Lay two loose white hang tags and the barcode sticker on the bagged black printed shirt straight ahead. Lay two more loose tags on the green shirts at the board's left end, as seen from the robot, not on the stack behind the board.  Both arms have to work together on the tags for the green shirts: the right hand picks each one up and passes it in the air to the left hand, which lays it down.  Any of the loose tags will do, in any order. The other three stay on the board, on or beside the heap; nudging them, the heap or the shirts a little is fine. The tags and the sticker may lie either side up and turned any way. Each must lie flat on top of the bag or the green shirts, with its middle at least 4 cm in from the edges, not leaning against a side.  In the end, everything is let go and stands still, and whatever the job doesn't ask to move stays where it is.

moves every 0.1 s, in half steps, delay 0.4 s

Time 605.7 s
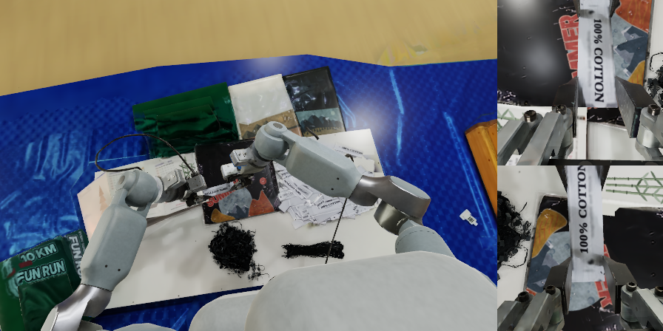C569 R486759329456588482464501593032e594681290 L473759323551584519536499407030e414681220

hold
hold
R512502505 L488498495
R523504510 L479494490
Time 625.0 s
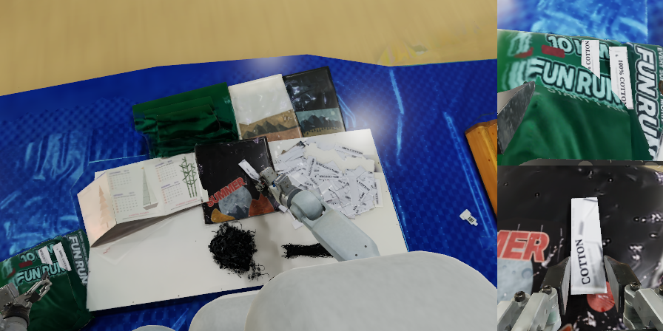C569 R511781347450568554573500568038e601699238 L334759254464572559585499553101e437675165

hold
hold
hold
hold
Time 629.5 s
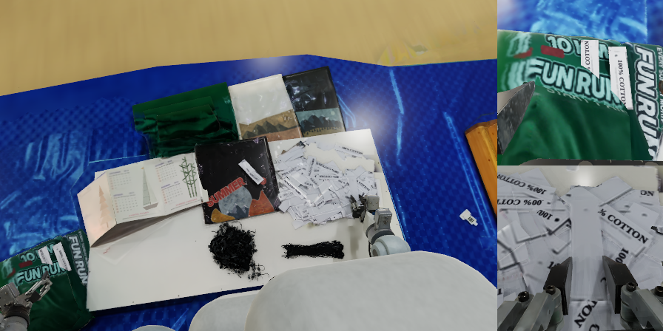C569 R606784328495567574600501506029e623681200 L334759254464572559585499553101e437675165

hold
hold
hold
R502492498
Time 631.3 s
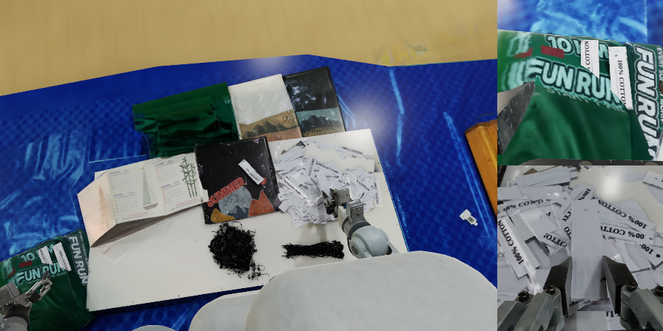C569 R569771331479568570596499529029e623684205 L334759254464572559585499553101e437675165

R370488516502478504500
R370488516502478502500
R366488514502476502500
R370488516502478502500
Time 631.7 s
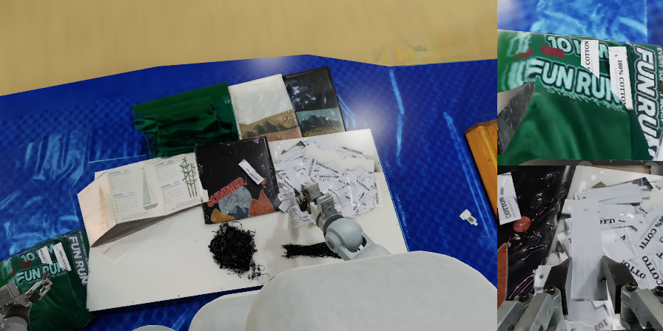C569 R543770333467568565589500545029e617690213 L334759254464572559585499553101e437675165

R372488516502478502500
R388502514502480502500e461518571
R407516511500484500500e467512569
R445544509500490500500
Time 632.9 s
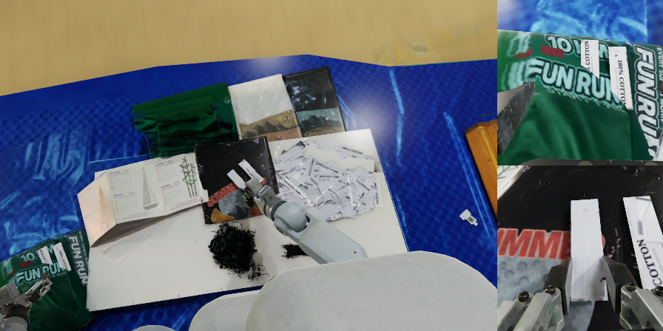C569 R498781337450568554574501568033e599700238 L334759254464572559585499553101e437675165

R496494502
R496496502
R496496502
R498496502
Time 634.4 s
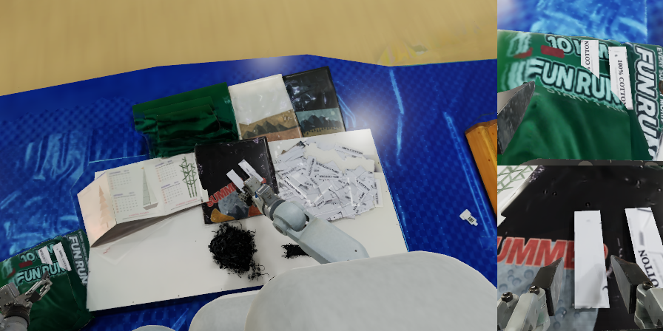C569 R498777337450568554574500568046e601700239 L334759254464572559585499553101e437675165

R625492512504524502508
R640508509502528500510
R640510507500528498506
R638506505500526500508
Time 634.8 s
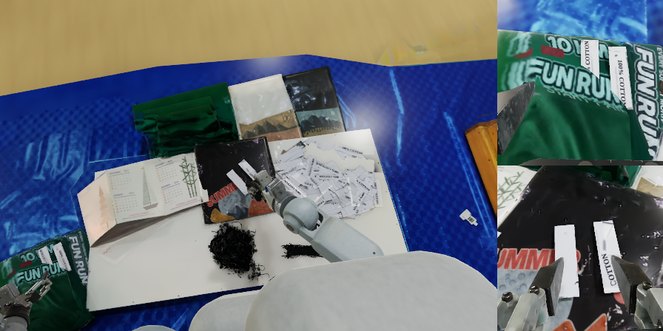C569 R511762340455567559580500560048e611696234 L334759254464572559585499553101e437675165

R640506505500526500505
R643506501500528498507
R641506499502528498505
R641508495500528500507
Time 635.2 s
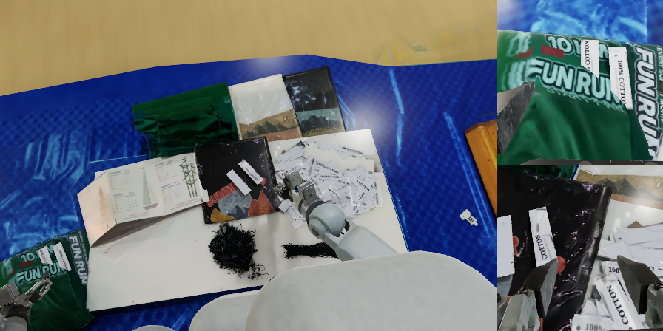C569 R539764342467565568590501544058e620691224 L334759254464572559585499553101e437675165

R643508493498528500505
R643506491498528498506
R642506489500528498500
R640508485498528498505
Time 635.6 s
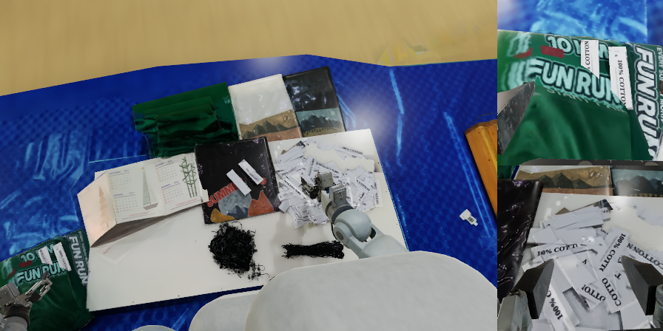C569 R563764342479565573596501527065e626685216 L334759254464572559585499553101e437675165

R644510481496530498500
R645508479498530500505
R643508477498528500500
R643508471496528498500
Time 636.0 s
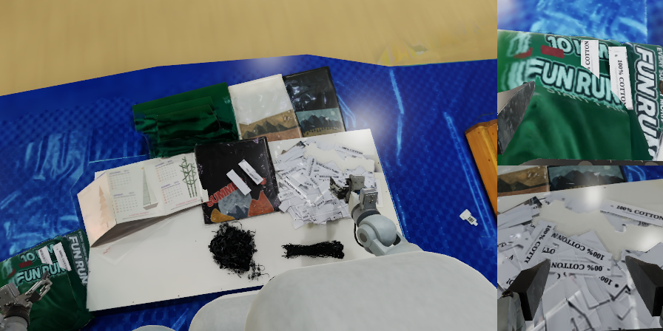C569 R591765341493565576600502508071e630680209 L334759254464572559585499553101e437675165

R641506471496528498500
R642506467496530500500
R642506465496530500500
R640506461494530499505
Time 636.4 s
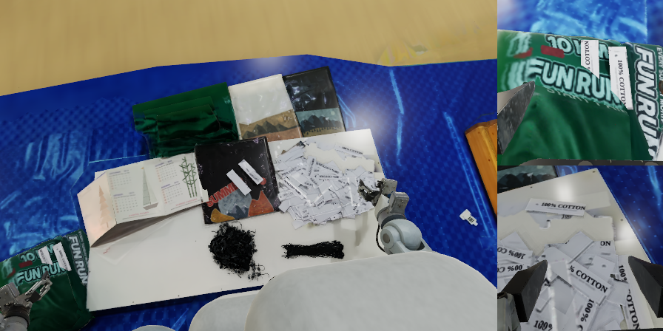C569 R619766337508566574599503487076e632676203 L334759254464572559585499553101e437675165

R636508458494530501505
R635508454494530501505
R635508450494528499500
R636508446494528501500
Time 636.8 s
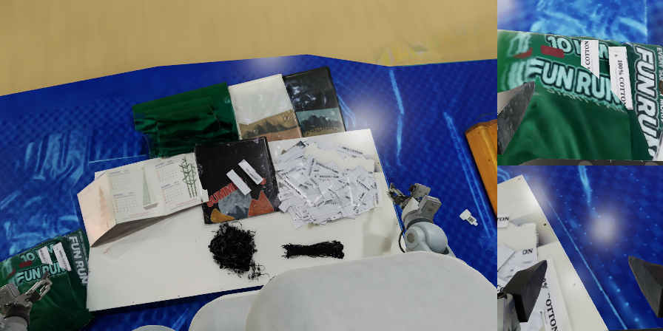C569 R646767330523568570594503466077e633673199 L334759254464572559585499553101e437675165

R634510444492530501500
R634506444492530501500
R630504444494530501500
R626520445494528501500
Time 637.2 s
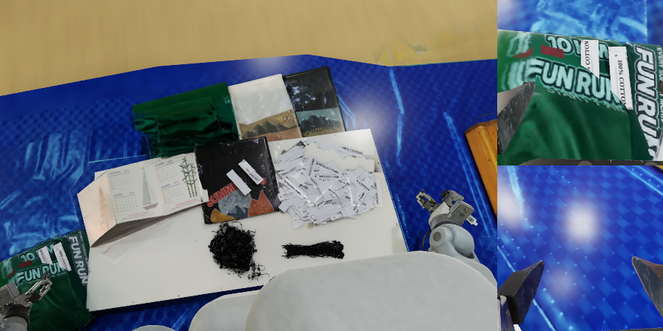C569 R672768322535571561585503447082e633672198 L334759254464572559585499553101e437675165

R615540446492526501500
R578562463494516501500
R544578478498508500500
R517568488
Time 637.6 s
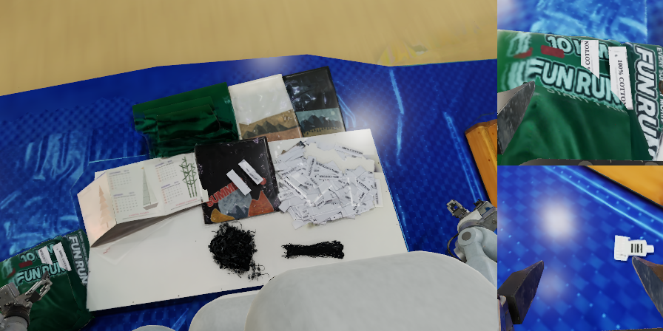C569 R698770311545574549572502431082e633672200 L334759254464572559585499553101e437675165

R505548488
R502522496
R500508498
hold
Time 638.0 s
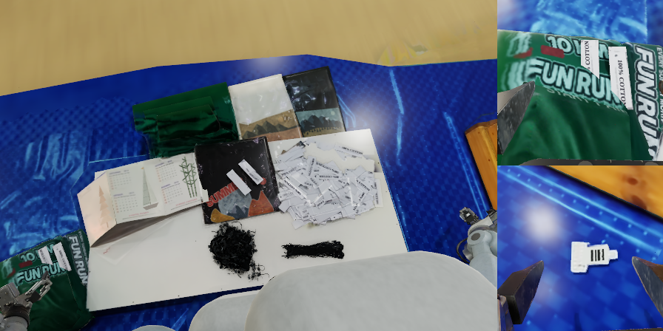C569 R711782305549575543565501424082e634676207 L334759254464572559585499553101e437675165

hold
hold
R506510501
R512518505
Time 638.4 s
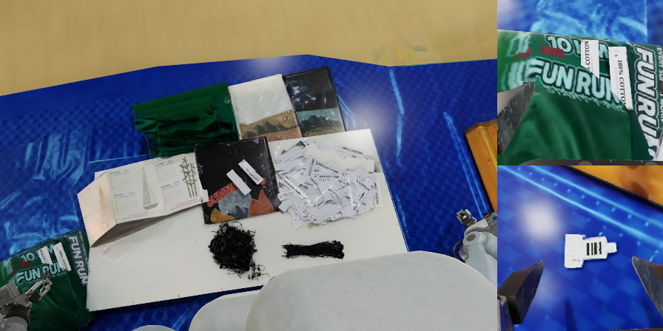C569 R712786304550576542565500424082e633678211 L334759254464572559585499553101e437675165

R523530510498502500500
R535536517
R531536515
R524534506500504500500
R512528499
R506520499
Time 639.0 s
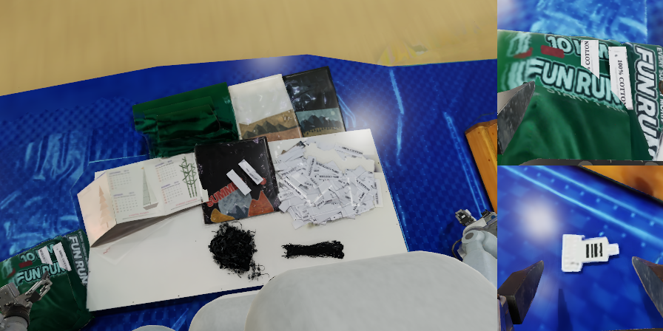C569 R714791306549576542565500424082e633680216 L334759254464572559585499553101e437675165

R500512496498500500473
R500504498498500500473
R498504498500500502481
R494506495500500502494
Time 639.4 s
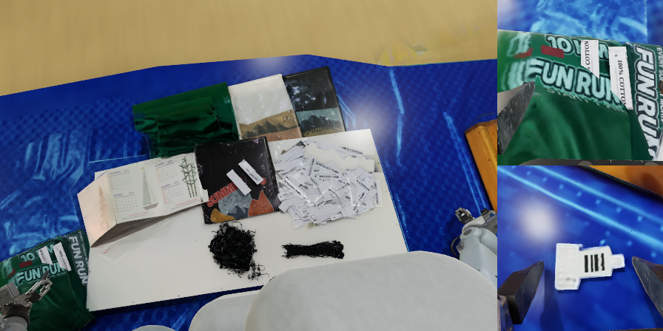C569 R718796308550576542563501423082e632682225 L334759254464572559585499553101e437675165

R495506493498500502494
R495506493498500502494
R497506494500500502504
R497506494
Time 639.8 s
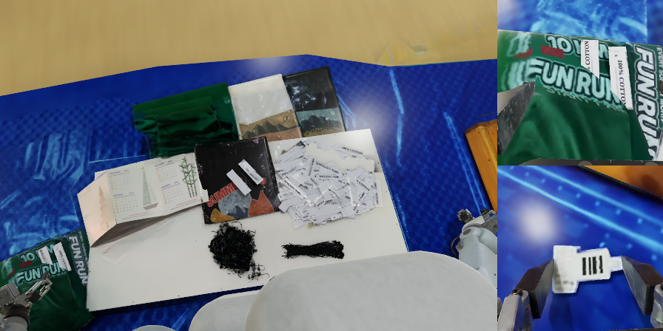C569 R718796308551575542563500423062e632683226 L334759254464572559585499553101e437675165

R496506496
R497506494
R497506494
R497506494
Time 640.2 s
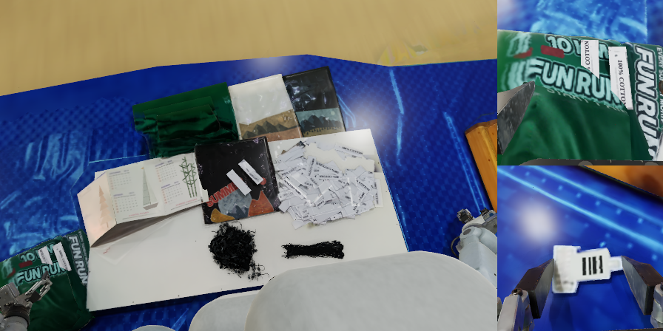C569 R718796308551575542563500423062e632683226 L334759254464572559585499553101e437675165

R497506494
R497506494
R497498494
R497490494
R498464496
R500440502
R493412513500496498500
R484394519500492498500
R461396529502488498500
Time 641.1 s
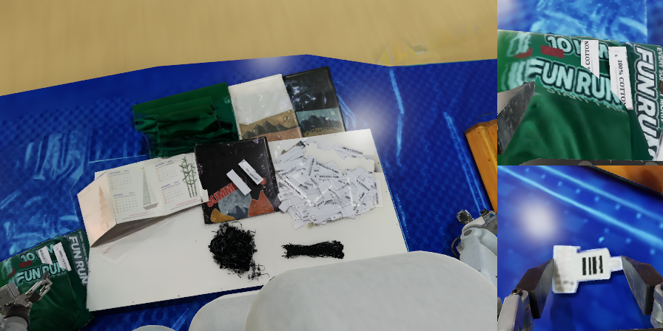C569 R717796307550577541563501422062e633682223 L334759254464572559585499553101e437675165

R445408533500486498500
R422434539500482500500
R410450542500480500500
R402474537498478502500
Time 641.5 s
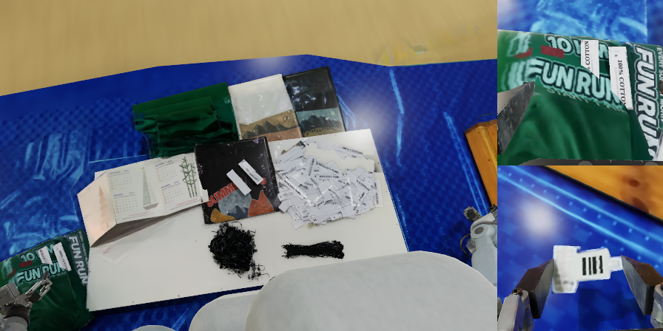C569 R714780308548577541565500424062e635676212 L334759254464572559585499553101e437675165

R402486541498478500500e513484493
R400494537498478500500e514484501
R398494539498476500500
R400494537498478500500
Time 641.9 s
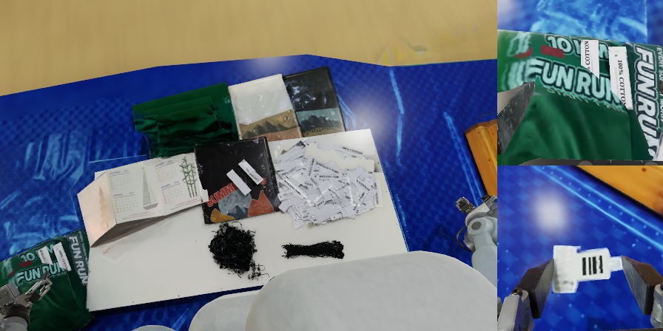C569 R698769315542578546574500433062e636672204 L334759254464572559585499553101e437675165

R400494537498478502500
R398492537500478502500e515490515
R398492535500478500500e518488520
R397494531498478500500
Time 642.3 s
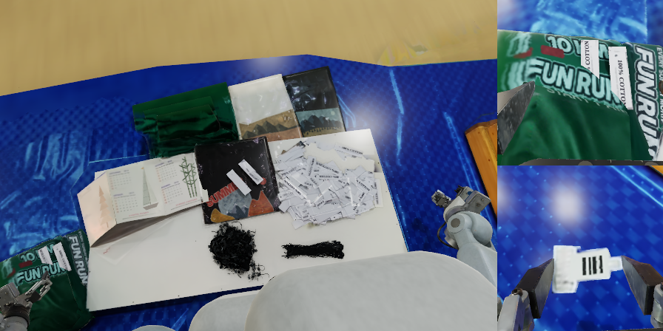C569 R675769322533580550584499446062e638670204 L334759254464572559585499553101e437675165

R397494531500478500500
R397492531500478500500
R395494526500478500500e512500527
R395494526502478500500e513498531
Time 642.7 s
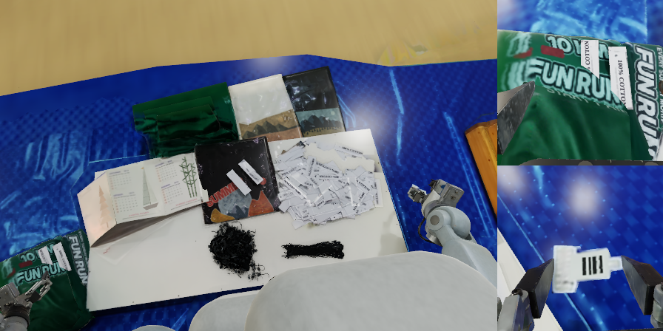C569 R656769328525581553591499458062e639670206 L334759254464572559585499553101e437675165

R395494524500478500500
R396494521500478500500
R395492522502478500500
R394496516502478500500e501510534
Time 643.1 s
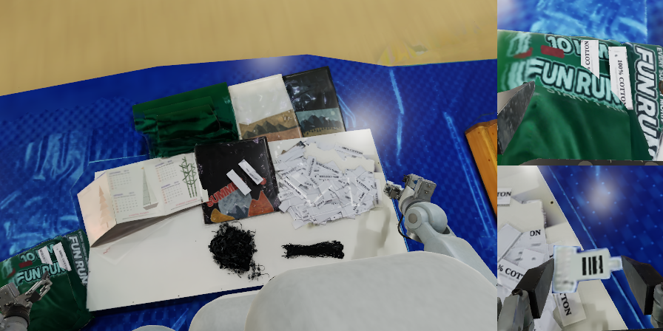C569 R632769333515582556597500474062e640671211 L334759254464572559585499553101e437675165

R392496516502480502500e502508540
R394494514502480500500
R394492514502478500500
R393494510502478502500
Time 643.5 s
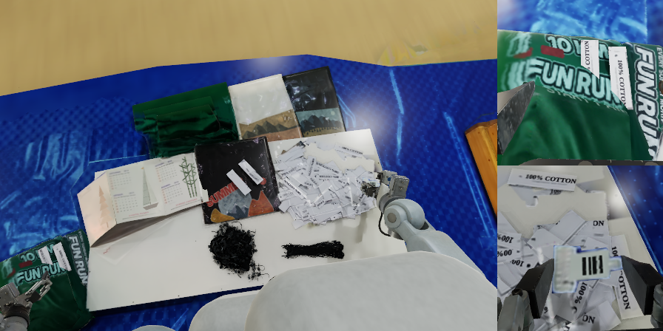C569 R614769336507582557599500488062e639673216 L334759254464572559585499553101e437675165

R393494510502480502500e490516543
R391496508502480500500e490516547
R393494508504478500500
R393496504504478500500
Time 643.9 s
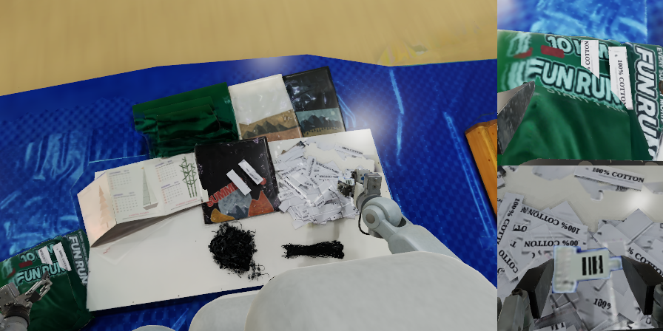C569 R592769338498582558600500503062e638677223 L334759254464572559585499553101e437675165

R393496502502480502500
R396498500502480502500e477518548
R398496501504480500500e479516554
R400498499504480500500
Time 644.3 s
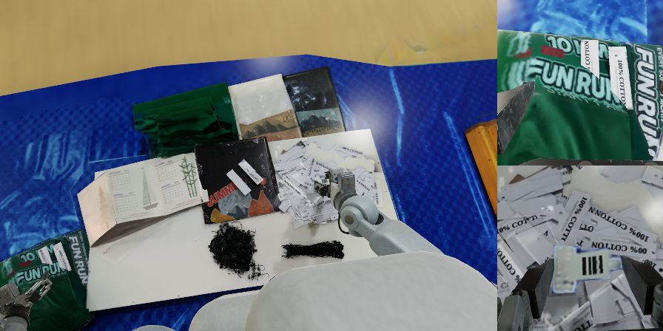C569 R570768339489581558598501517062e634681230 L334759254464572559585499553101e437675165

R396498498502480500500
R398500497502480500500
R396498496504482500500e465514553
R398500493504482500500e467510557
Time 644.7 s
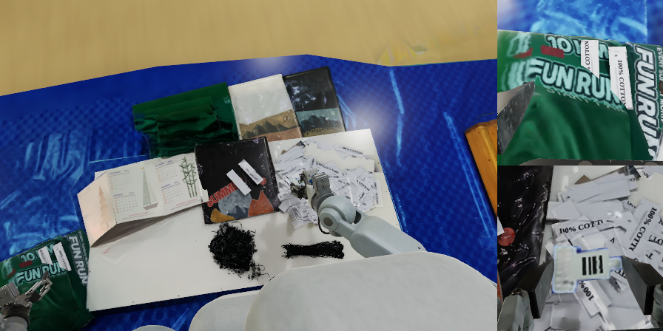C569 R548768338480580556595502532062e629686238 L334759254464572559585499553101e437675165

R398496495504480500500
R398498493504480500500
R398500491504480500500
R401502489504482500500e453508552
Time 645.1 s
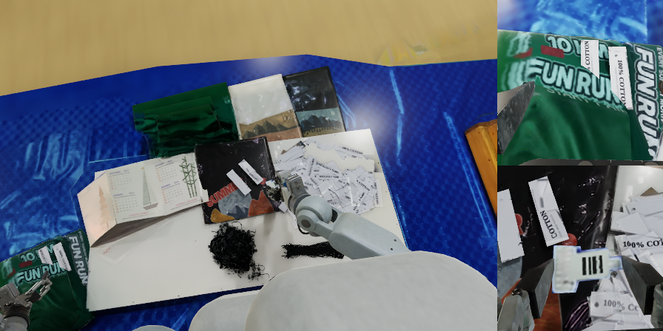C569 R526769336471579554590502545062e620690246 L334759254464572559585499553101e437675165

R401502489504482500500e453504556
R406516493506482501500
R408532492506482501500
R446554495502490498500
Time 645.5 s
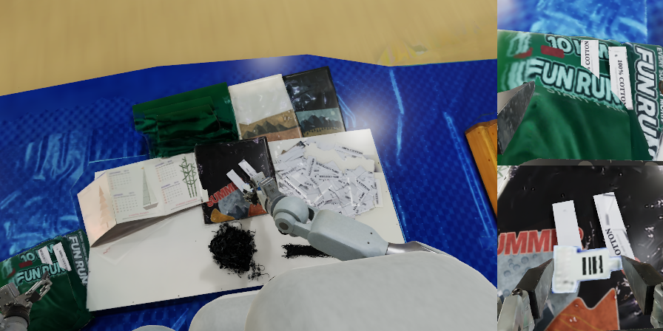C569 R504768334463578551582502557062e610694255 L334759254464572559585499553101e437675165

R476562500502496498500e469498527
R501552506e488494525
R506532505
R503512506500500500516
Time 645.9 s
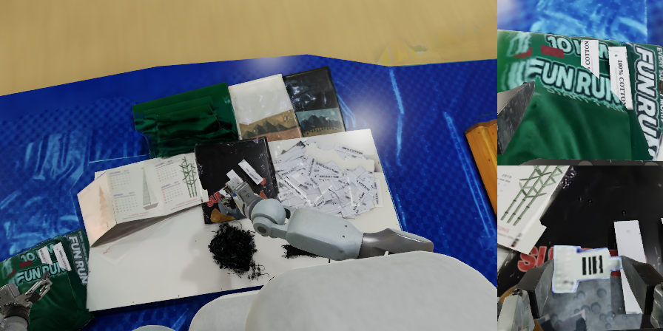C569 R484772331456576548574501567062e600695263 L334759254464572559585499553101e437675165

R502504504500500500516
R501500506500500500512
R502498504
R502498504
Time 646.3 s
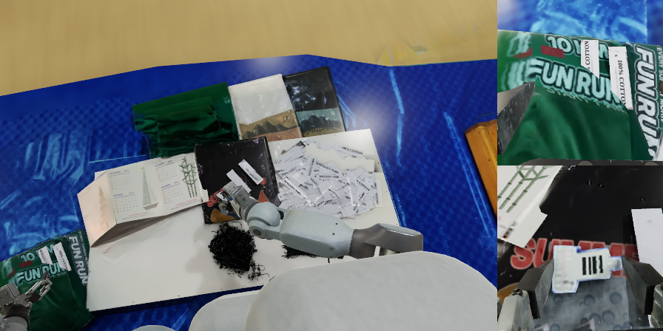C569 R483781331456576547573500568065e596695266 L334759254464572559585499553101e437675165

hold
hold
hold
hold
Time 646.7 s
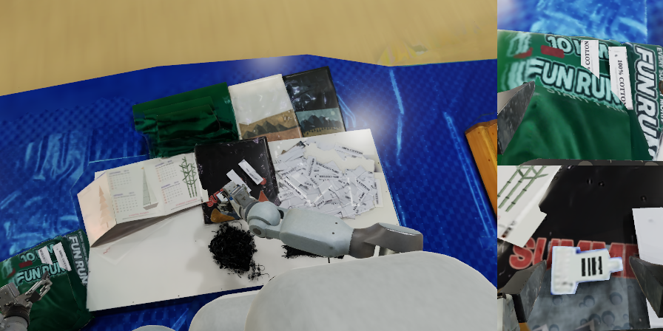C569 R483781331456576547573500568077e596695266 L334759254464572559585499553101e437675165

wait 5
R500488500
R500478498
R509458489502500500506
R518442478500500500506
R528418462500500502514e556482501
R530398457500500502511e564476502
R524402458500498500513
R515412463502498502508
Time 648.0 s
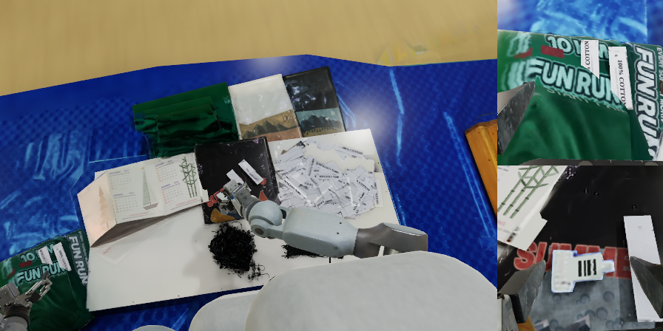C569 R486774329457577548573500568082e601693266 L334759254464572559585499553101e437675165

R513444473500498502507e531478515
R508466481e523476530
R502482496
R498494498
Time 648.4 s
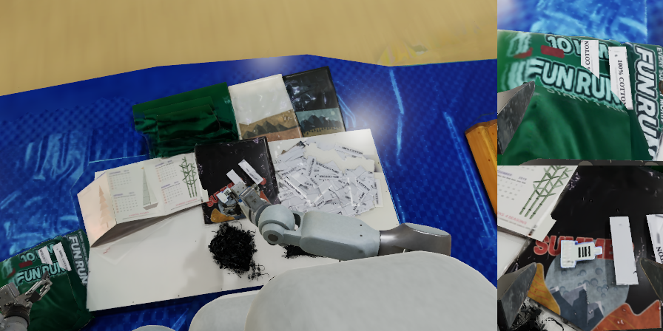C569 R492755322457576548574499567097e611689266 L334759254464572559585499553101e437675165

hold
hold
hold
hold
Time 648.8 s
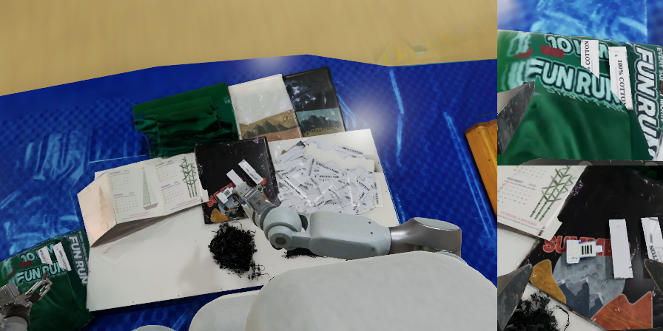C569 R493751320456576547573500568100e614687269 L334759254464572559585499553101e437675165

hold
hold
hold
hold
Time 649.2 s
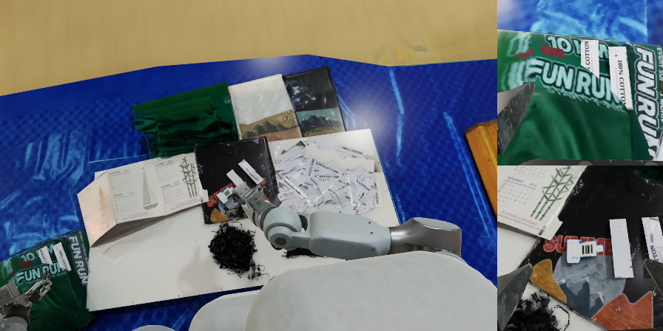C569 R493751320456576547573500568100e614687269 L334759254464572559585499553101e437675165

hold
hold
hold
hold
